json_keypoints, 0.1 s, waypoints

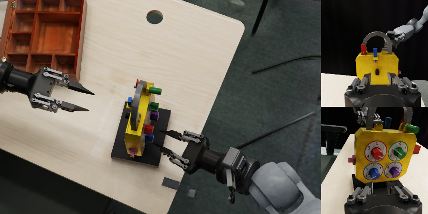R 397 160 70, 14 91 -39, 99 -10 13, 32. L 383 330 166, 17 -97 -20, -98 -18 2, 39. Camera 108 33 1015, 35 15 -92, 40 -92 0
{"right": {"points": [380.7, 50.9, 116.4, 371.5, 162.9, 66.9, 423.1, 157.9, 73.5]}, "left": {"points": [362.5, 446.0, 189.9, 353.9, 324.9, 166.9, 412.3, 335.6, 165.5]}}

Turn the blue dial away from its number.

{"right": {"points": [379.2, 56.6, 114.7, 369.3, 169.0, 66.0, 421.7, 164.0, 72.7]}, "left": {"points": [363.2, 445.7, 189.2, 353.6, 324.4, 166.0, 413.7, 335.3, 164.6]}}
